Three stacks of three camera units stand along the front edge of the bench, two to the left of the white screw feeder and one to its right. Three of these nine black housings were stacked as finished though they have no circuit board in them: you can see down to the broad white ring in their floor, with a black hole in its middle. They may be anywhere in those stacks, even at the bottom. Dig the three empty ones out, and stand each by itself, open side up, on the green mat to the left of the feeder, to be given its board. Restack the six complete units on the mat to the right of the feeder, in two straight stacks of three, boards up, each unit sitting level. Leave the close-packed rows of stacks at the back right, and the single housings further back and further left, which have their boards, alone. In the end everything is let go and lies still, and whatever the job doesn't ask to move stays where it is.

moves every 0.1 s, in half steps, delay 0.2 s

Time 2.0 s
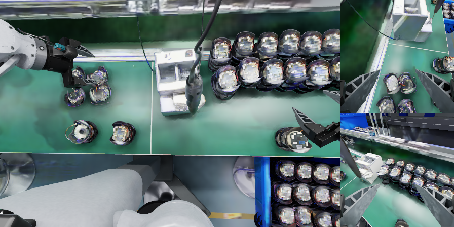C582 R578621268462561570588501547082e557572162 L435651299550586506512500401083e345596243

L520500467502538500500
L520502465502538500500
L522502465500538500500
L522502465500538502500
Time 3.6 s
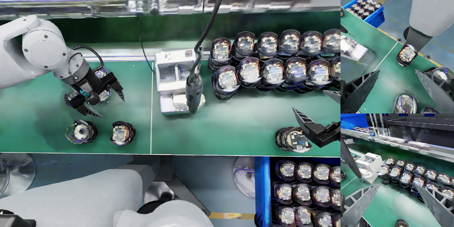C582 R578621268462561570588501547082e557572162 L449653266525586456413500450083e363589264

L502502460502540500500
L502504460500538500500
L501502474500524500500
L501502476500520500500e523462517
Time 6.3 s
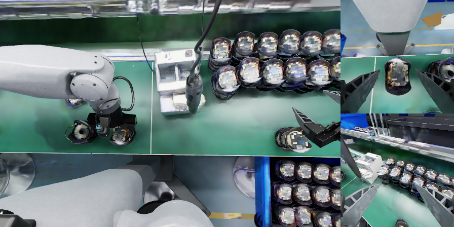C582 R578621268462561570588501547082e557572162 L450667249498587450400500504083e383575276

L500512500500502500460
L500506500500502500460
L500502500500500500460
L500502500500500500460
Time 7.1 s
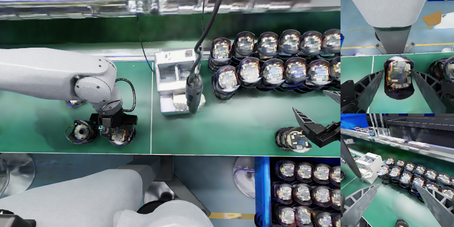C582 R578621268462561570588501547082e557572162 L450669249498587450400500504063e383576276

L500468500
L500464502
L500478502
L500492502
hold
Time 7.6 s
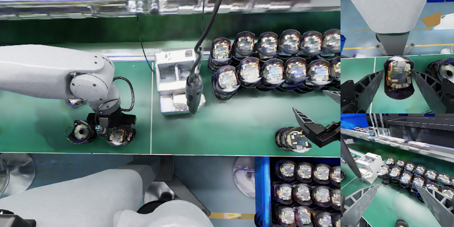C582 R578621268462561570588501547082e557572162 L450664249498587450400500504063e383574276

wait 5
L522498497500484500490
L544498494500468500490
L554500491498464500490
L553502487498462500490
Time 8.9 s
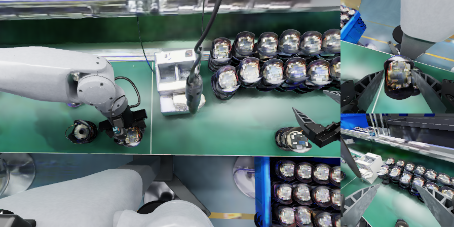C582 R578621268462561570588501547082e557572162 L466664248517587454407500464063e384577276

L553504487500464498490
L553506487500464498490
L553508485498462498490
L555508483498462498490
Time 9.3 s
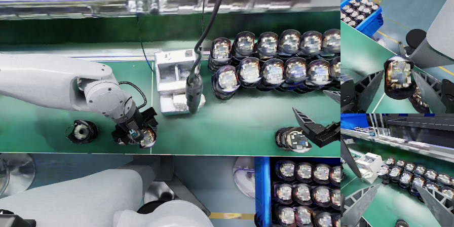C582 R578621268462561570588501547082e557572162 L477665247530587461421500439063e385582276

L555508483498464498490
L555510483498464498490
L553512485498462498490e519572487
L553512481498462498490
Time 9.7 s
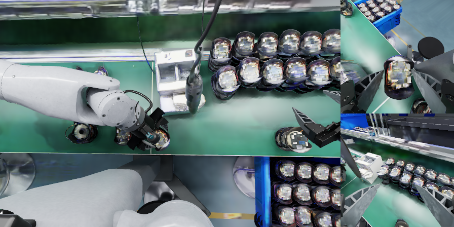C582 R578621268462561570588501547082e557572162 L488666246540587472441501419063e388592275

L555510481496464498490
L557510479496464498490
L557512485498462498490e545546486
L557512483496462498490e552524494
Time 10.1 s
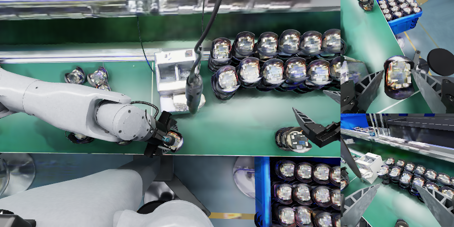C582 R578621268462561570588501547082e557572162 L499669244547587486470500404063e394606271

L562516491500472500490
L570518489500480500490
L552512490498488500490e552510494
L552512492e554486505
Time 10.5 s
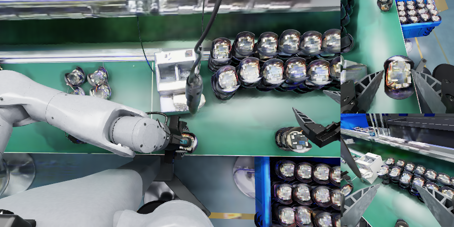C582 R578621268462561570588501547082e557572162 L510672243549587495489500401063e403612269

L562516503
L560514501
L562514499
L564518499e568466501
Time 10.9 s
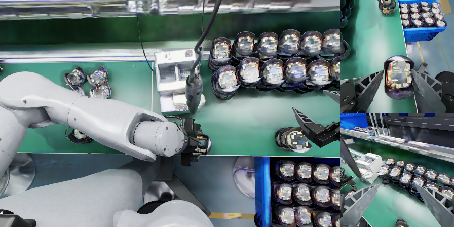C582 R578621268462561570588501547082e557572162 L521674242549587495490499400063e415611268

L546512498e554458507
L534512506
L534516504
L536516500
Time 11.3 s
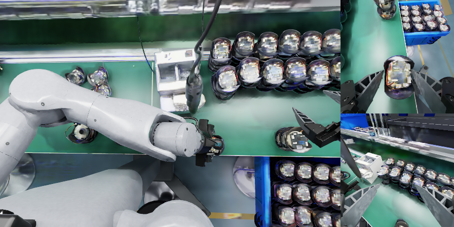C582 R578621268462561570588501547082e557572162 L532677242549587495490499400063e426606267

L520510499e526480499
L514512497e520480501
L510516506
L510518504
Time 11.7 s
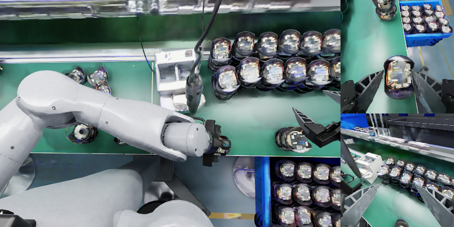C582 R578621268462561570588501547082e557572162 L535679241549587494490499400063e431605266

L510514502
L506510500
L504510498
L502514498
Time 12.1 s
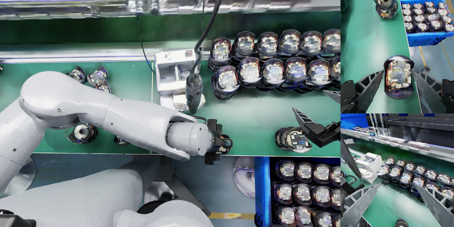C582 R578621268462561570588501547082e557572162 L537682242549587495490500400063e433604266

L502516498
L502510500500500500521
L502504500500500500521
L502502498500500498518
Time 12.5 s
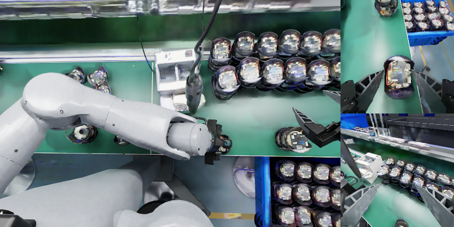C582 R578621268462561570588501547082e557572162 L537684242549587495490499400065e433605265

hold
hold
hold
hold
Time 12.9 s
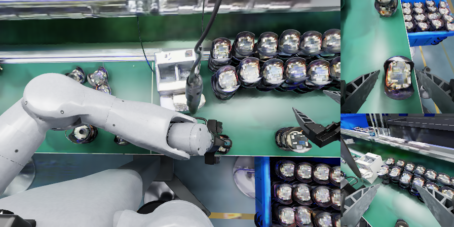C582 R578621268462561570588501547082e557572162 L537684242550587495490499400082e433605265

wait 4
L500484502
L500470502
L496450502
L488440503
L464448504
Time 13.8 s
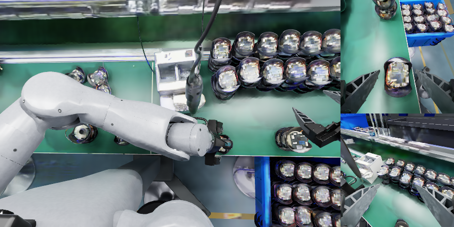C582 R578621268462561570588501547082e557572162 L537679241550587495490499400082e431604267

L442462505e451468532
L444478505e459462530
L442486509
L432490505
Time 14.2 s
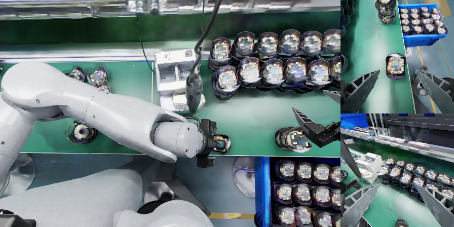C582 R578621268462561570588501547082e557572162 L528671241550586494490499400082e423600271

L426492506
L452494504e469464518
L456494504502514502500e475444519
L444492507504528502500
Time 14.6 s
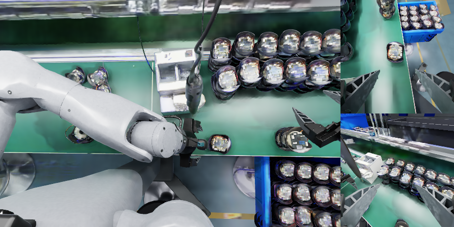C582 R578621268462561570588501547082e557572162 L516670241550586494491498400082e414594275

L438494511502534502500
L443496513502536500500
L447494517502536500500
L445494515502536502500
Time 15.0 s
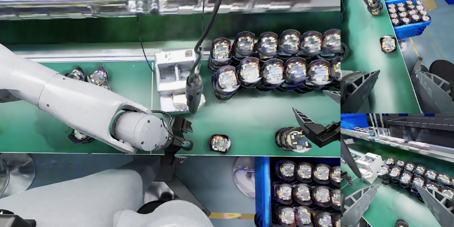C582 R578621268462561570588501547082e557572162 L505668241548586482466499406082e407584278

L447494517504536502500
L447494515502536502500
L447494517502536502500
L449496520504536500500
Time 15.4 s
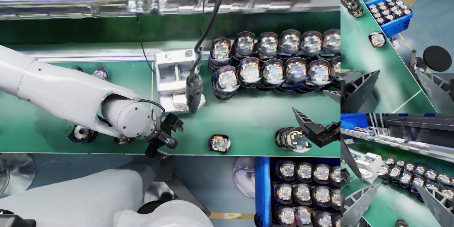C582 R578621268462561570588501547082e557572162 L494667241541586470442499419082e403573279

L449496518502536500500
L449496516502536502500
L449496518502536502500
L449496516502536500500
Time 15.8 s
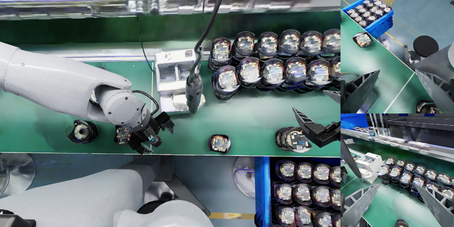C582 R578621268462561570588501547082e557572162 L484666243531586460421499438082e401566278

L449498518502536500500e486490497
L449498516502536502500e488494499
L453498514502534500500
L451500514502536500500
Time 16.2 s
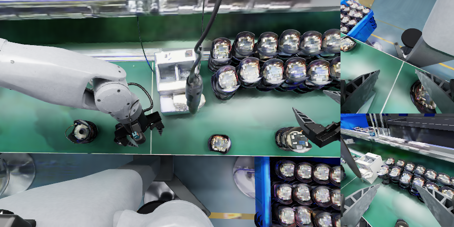C582 R578621268462561570588501547082e557572162 L472665245517586452406500466082e399562277

L449500516502536500500
L451500514502536500500
L455500512502534502500
L461502512500528502500
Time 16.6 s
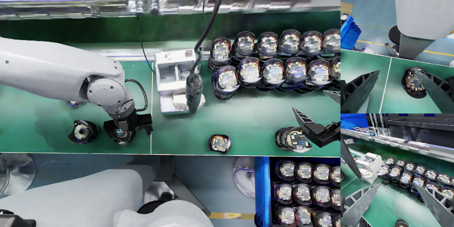C582 R578621268462561570588501547082e557572162 L461665247504586450400500493082e398561277

L469502512500522500500e494502500
L475500511502514500500
L482500507500508500500
L484500503500508500500
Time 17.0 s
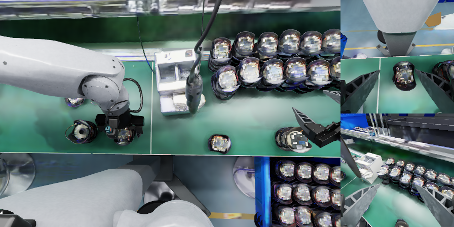C582 R578621268462561570588501547082e557572162 L455666248496586450400500507082e397561277

L484500505502506500500
L484498503502506500500
L484498505500506500500
L486498505
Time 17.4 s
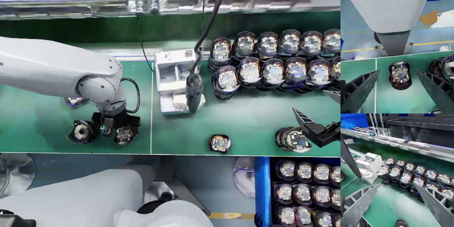C582 R578621268462561570588501547082e557572162 L452666248494587450401500511082e396560277

L492500504
L498500504
hold
hold
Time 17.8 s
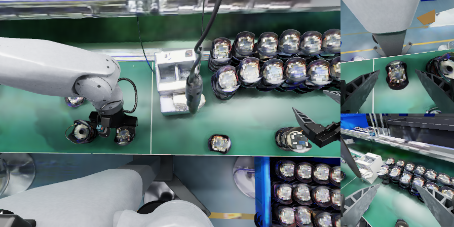C582 R578621268462561570588501547082e557572162 L450666249494586450401500513082e395560277

L502516502502490500500
L502534502502480500500
L500540498500480502500
L500540498498482502500
L500534500500490500500
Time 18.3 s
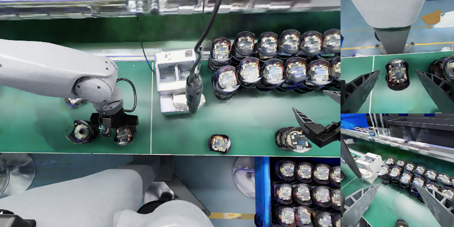C582 R578621268462561570588501547082e557572162 L451671249498587451400500503082e394563277

L498530500
L502522500
L502520502
L502510502500498500460
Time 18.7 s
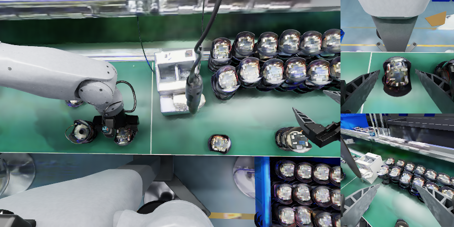C582 R578621268462561570588501547082e557572162 L451677249500587450400500499082e394567278

L500504502500498500460
L502500502500500500460
L502500500500500500460
L502500500500500500460
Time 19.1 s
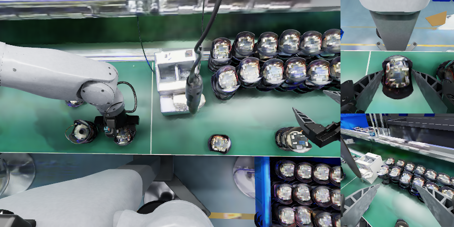C582 R578621268462561570588501547082e557572162 L451678249500587450400500499065e394568278

L502500500500500500460
L502490500
L500478500
L500470502
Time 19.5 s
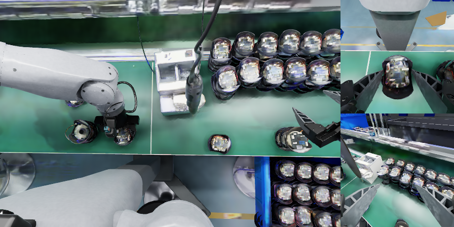C582 R578621268462561570588501547082e557572162 L451678249500587450400500499065e394567278

L500466504
L500478502
L500492502e490502498
Le492506500
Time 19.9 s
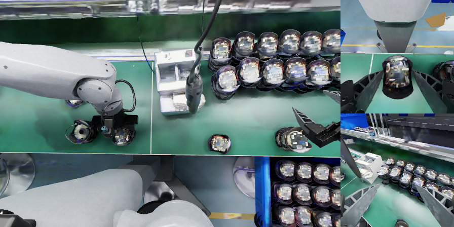C582 R578621268462561570588501547082e557572162 L451672249500587450400500499065e393565277

hold
hold
hold
L522498497500484500490
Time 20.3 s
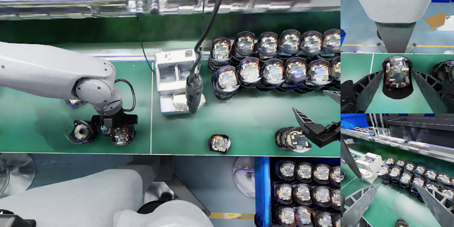C582 R578621268462561570588501547082e557572162 L451672249500587450400500499065e392565277

L542498494500468500490
L552498492500464498490
L552498490500464498490
L552496490498462500490
L552496490498462500490
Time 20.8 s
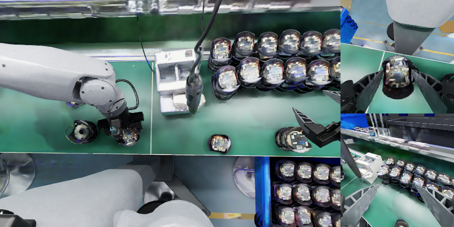C582 R578621268462561570588501547082e557572162 L460672248513587453404500473065e392567277

L554498491500464498490
L551498488500464498490
L551498488498464500490e494532502
L551496488498464500490e494538500
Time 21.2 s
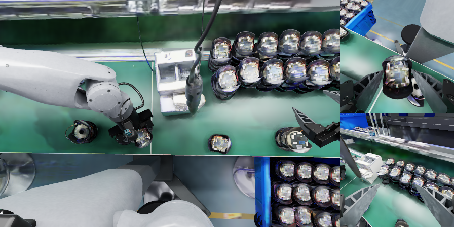C582 R578621268462561570588501547082e557572162 L471672247526587459415500447065e392570278

L555496487498462498490
L553496487498462498490
L551498488498464498490
L553496485498464498490
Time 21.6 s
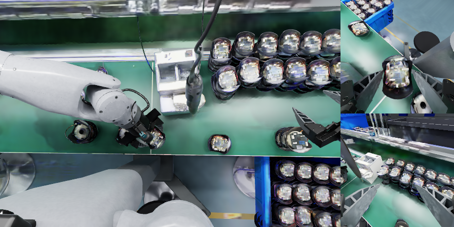C582 R578621268462561570588501547082e557572162 L482671246536587467433500426065e392577278

L553496483498464498490
L553496483498464498490
L553496483498464498490
L555496481498464498490
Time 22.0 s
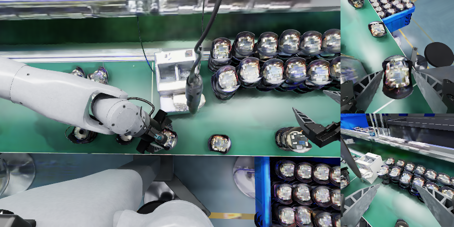C582 R578621268462561570588501547082e557572162 L492671245544587479456501410065e394588277

L555496481498464498490
L557496481496464498490e543552486
L565496483496474498490e562522495
L572496491500486500490
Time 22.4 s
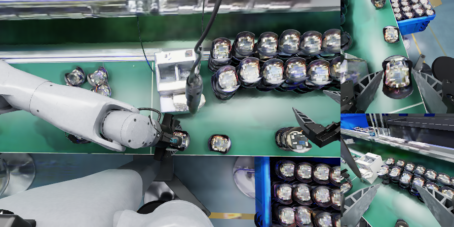C582 R578621268462561570588501547082e557572162 L503671243549587492483500401065e399600274

L556498493500492498490
L558496493
L566498497e572468503
L560496497e570454505
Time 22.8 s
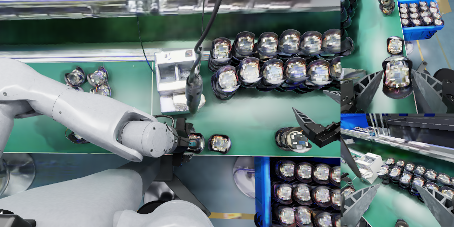C582 R578621268462561570588501547082e557572162 L515670242550587495490500400065e411602273

L556498505
L558500501
L544500498
L536502498e542478492
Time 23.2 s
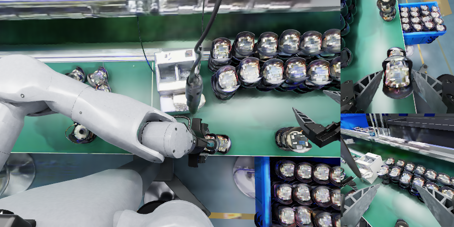C582 R578621268462561570588501547082e557572162 L527670242550587495490500400065e423598272

L536504500e542476492
L534504504
L520504501
L512508501
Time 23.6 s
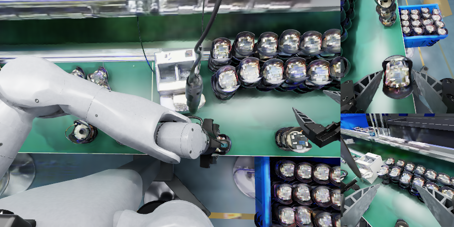C582 R578621268462561570588501547082e557572162 L534670241550587495490500400065e430596271

L512514499
L512516499
L510514498
L506514500
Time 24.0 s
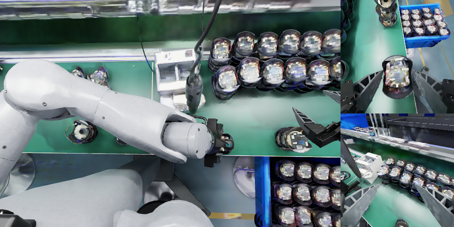C582 R578621268462561570588501547082e557572162 L536673241550587495490500400065e433596269

L502514500e508498498
L500514500
L500508500500500502519
L500502502500500500519
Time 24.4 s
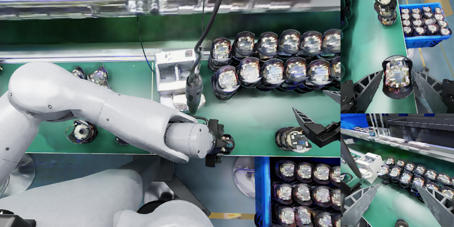C582 R578621268462561570588501547082e557572162 L537675241550586495490500400065e434596269

L500500500500500500516
hold
hold
hold
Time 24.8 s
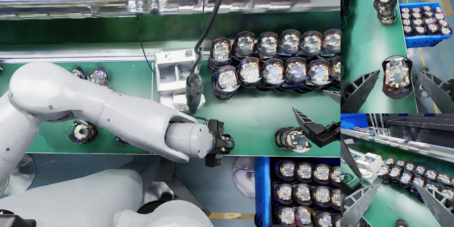C582 R578621268462561570588501547082e557572162 L537675241550587495490500400082e434596269

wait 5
L500484500
L500470500
L496450500
L488442503
L464452504
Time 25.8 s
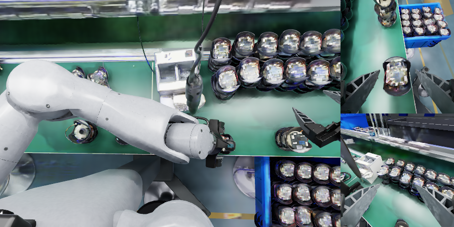C582 R578621268462561570588501547082e557572162 L536669241549587495490500400082e431594270

L442466505
L442480505e453470524
L440488503e453466522
L430494507
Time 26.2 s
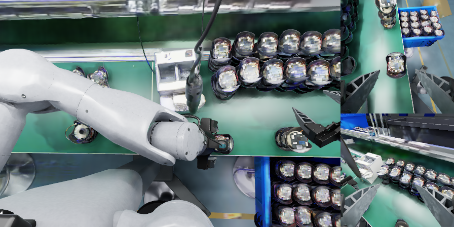C582 R578621268462561570588501547082e557572162 L527663241550587494490499400082e424590274

L424496506
L452496504
L450496502500510500500
L438496503500520500500e448452510
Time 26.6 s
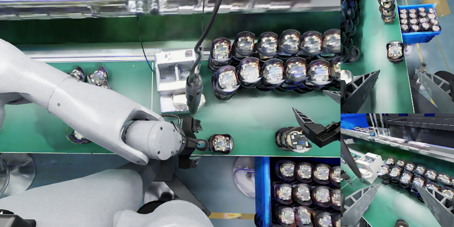C582 R578621268462561570588501547082e557572162 L515662242549587495490500401082e414585277

L444498509500514500500e458450508
L447496513502522500500
L438496507502534500500
L431496513502536502500
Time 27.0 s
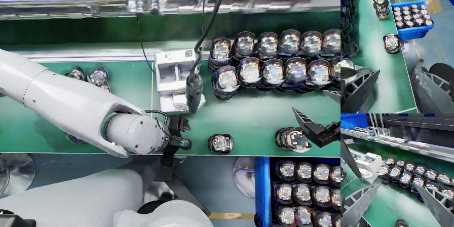C582 R578621268462561570588501547082e557572162 L504661241549586487475500403082e405577278

L428496511500536502500
L431496515502536500500
L429496515502536500500
L428496511500536502500
